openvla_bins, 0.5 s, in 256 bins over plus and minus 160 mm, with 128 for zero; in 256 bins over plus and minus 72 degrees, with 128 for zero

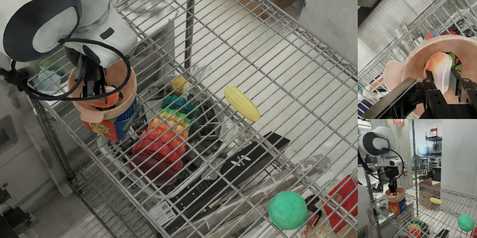R -136 -47 872, 2 52 86, -3 -86 52, 28. Camera 842, 0 -50 -86

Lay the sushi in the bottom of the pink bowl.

128 128 128 128 128 128 0
